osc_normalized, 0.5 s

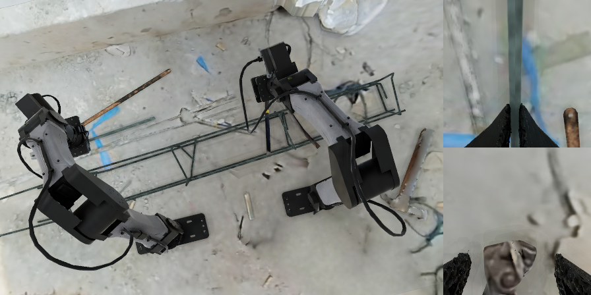R 339 -157 21, 30 1 -95, 6 -100 1, 74. L 305 394 14, -2 6 -100, 100 8 -2, 9. Camera 115 39 1004, 8 -2 -100, -24 -97 0

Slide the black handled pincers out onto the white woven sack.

[-0.004, -0.001, -0.012, 0.002, -0.008, 0.008, -0.24, 0.001, -0.003, -0.001, 0.000, 0.000, 0.000, 0.30]
